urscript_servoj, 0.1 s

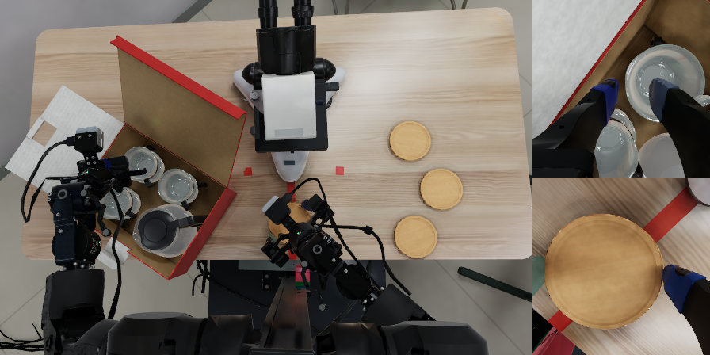R joints -5 15 -48 90 5 -4 -41, 169 12 31, 30 31 -90, 72 -70 0, 93. L joints 0 -51 -3 81 -50 -1 51, 289 372 129, 48 5 -87, 10 -99 0, 26. Camera 143 -4 926, 14 7 -99, 1 -100 -7
servoj([-0.0868, 0.2633, -0.8299, 1.5670, 0.0938, -0.0732, -0.7196]) # right
rq_move(17) # right
servoj([-0.0038, -0.8859, -0.0481, 1.4089, -0.8766, -0.0212, 0.8911]) # left
rq_move(189) # left

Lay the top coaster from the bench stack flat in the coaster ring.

servoj([-0.1340, 0.3645, -0.7965, 1.6876, 0.1311, -0.0553, -0.7407]) # right
rq_move(40) # right
rq_move(190) # left
